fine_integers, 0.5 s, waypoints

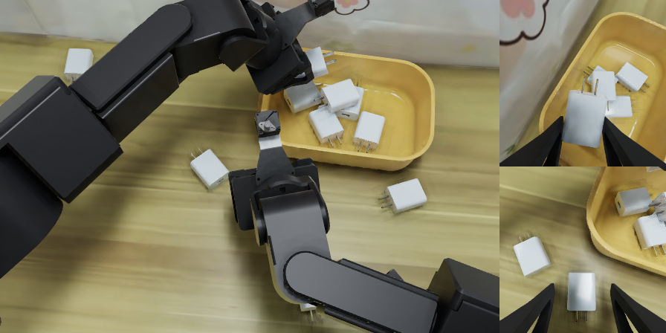R 425 -17 57, 61 17 -78, 27 -96 1, 58. L 579 -48 99, 27 -55 -79, -89 -45 0, 39. Camera 124 -21 763, 41 4 -91, 9 -100 0
42538,-1716,5702,-28531,-4018,-10140,5849,57866,-4848,9878,22857,-14052,7830,3924

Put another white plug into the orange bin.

42079,-1898,1731,-28577,-3956,-10036,5892,57381,-4587,8471,23255,-14184,7425,2048
